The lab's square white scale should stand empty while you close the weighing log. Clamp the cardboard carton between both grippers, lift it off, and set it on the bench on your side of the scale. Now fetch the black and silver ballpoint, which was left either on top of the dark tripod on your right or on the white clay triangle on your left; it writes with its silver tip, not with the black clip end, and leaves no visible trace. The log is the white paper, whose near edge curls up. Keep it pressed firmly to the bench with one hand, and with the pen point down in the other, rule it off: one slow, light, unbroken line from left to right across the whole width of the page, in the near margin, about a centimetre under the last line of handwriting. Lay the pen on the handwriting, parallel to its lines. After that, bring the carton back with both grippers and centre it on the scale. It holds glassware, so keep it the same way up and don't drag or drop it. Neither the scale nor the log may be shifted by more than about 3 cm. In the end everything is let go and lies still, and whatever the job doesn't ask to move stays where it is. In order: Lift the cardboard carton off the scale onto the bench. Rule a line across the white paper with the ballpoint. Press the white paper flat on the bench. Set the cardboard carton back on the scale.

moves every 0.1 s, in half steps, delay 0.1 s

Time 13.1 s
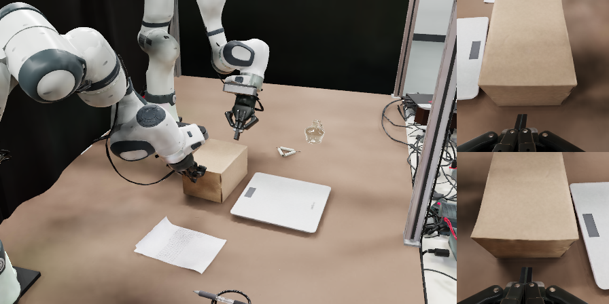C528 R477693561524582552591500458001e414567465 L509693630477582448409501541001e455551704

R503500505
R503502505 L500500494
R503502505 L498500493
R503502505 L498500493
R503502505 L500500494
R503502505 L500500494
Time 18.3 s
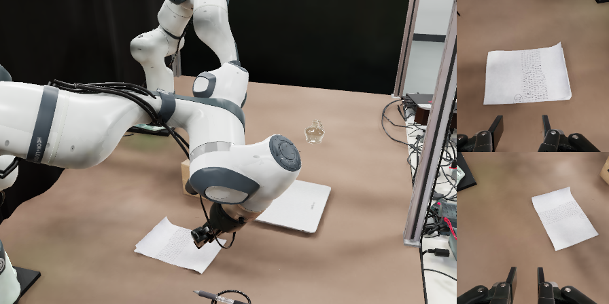C528 R490669454457582539570502571027e406580409 L485688539474585454412500548052e475576668

R531490460508468501500 L492518419
R535492459511468499500 L490522416501500498500
R536496455511464499500 L492526413
R538496443511460499500 L490530406503500497500
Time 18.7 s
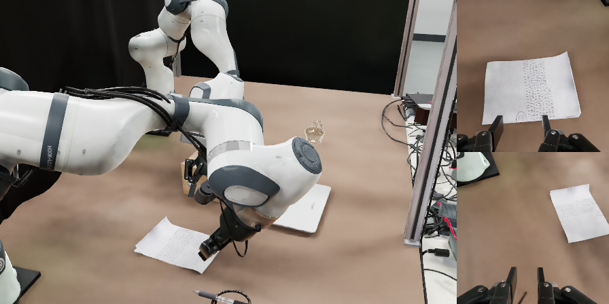C528 R493668442452582532560504580027e412584410 L482692528474585455413500549052e474583659

R536496462511468499500 L493524420
R538504469511470499500 L495530422
R534510475511470499500 L498532430
R531512477511470499500 L505532436
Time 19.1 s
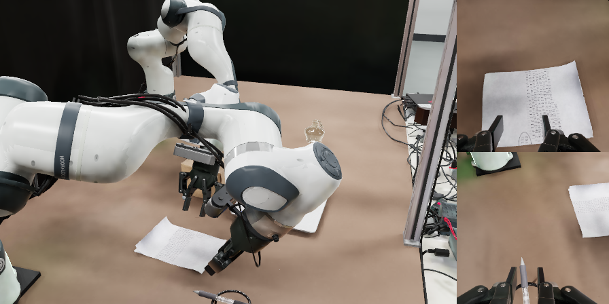C528 R496668433448581526550505586027e417589412 L479696519474586456413500550052e472590652

R529512482511474498500 L505528442
R525508494511478498500e534546512 L508520452
R520512505511482498500e524542504 L508518465
R513514517513486498500 L510516476501498498500
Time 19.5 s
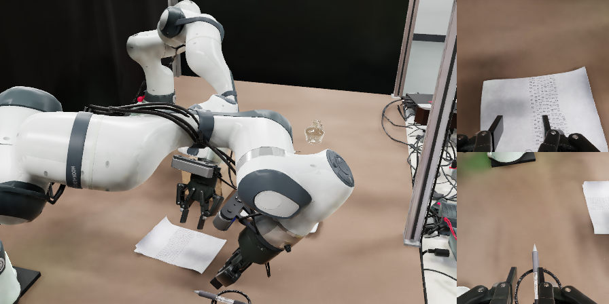C528 R499670425446582520542506591027e422594413 L478702512474586456414500550052e471599647

R511518525515488499500 L512516483
R508518526513488500500 L511514487
R509516524513488498500 L511512487
R508514526511488498500 L508512488
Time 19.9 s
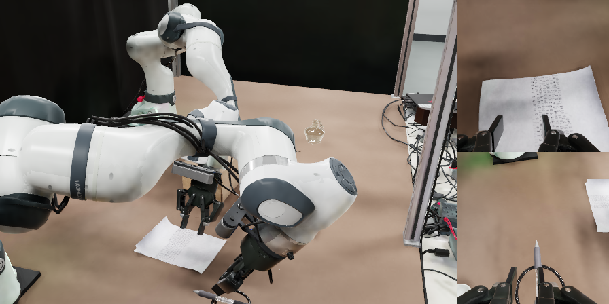C528 R500673425445581520541505591027e423597413 L478705511474586456414499550052e471602645

R510512527511488498500 L508512488
R510508527511488498500e508524494 L508506488
R512504527512488496500e508522496 L509500486
R509500529514490496500 L509496486
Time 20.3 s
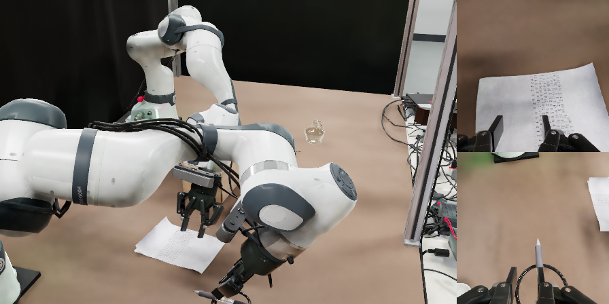C528 R500675424445581519540506592027e423599412 L478708511474586457414499550052e471604645

R506498527513492498500 L509494486
R504496525511494499500 L508494488
R504496525511492499500 L508494488
R503496522509494499500 L506494489
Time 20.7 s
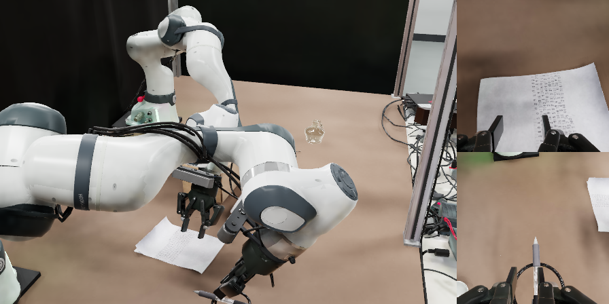C528 R500675425445581520539504592027e424600412 L478708510474586457414500550052e471604644

R503498516507494498500 L503496492
R502500507504496499500 L499498496
hold
hold
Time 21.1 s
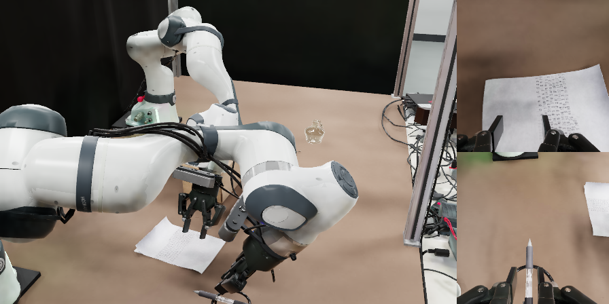C528 R501675428445581521537500593027e424601412 L479707509476587456413501549052e471605644

hold
hold
hold
hold
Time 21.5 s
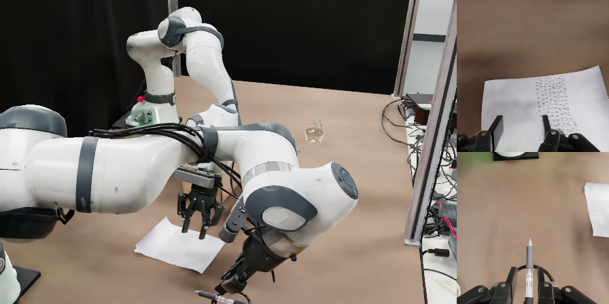C528 R501675428445581522537500593027e424601412 L479707509476586456413501549052e471605644

hold
hold
hold
hold
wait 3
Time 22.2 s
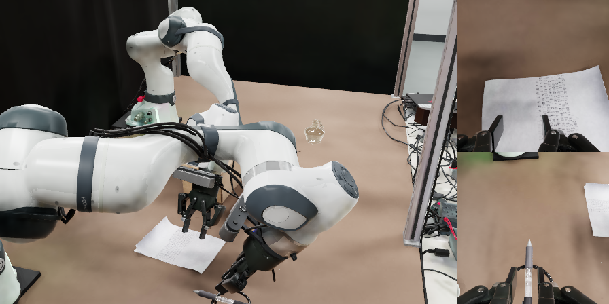C528 R501675428445581522536500593027e424601412 L479707509475586456413500549052e471605644

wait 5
R499516502
R499534504
R501546504
R502556507
R502550507
